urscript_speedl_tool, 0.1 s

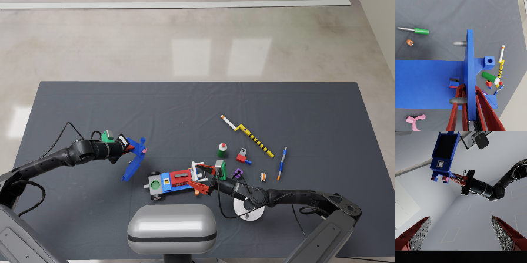R 9 928 289, -93 0 37, -32 -53 -79, 94. L -241 973 406, 46 80 39, 60 -61 52, 6. Camera 1208, 2 89 45, 100 -2 0

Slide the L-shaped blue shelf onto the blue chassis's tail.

speedl(in_tool([0.010, 0.028, 0.053, -0.02, -0.29, 0.23]), a=5) # right
rq_move(8) # right
speedl(in_tool([-0.050, 0.022, -0.034, -0.17, -0.17, -0.35]), a=5) # left
rq_move(255) # left
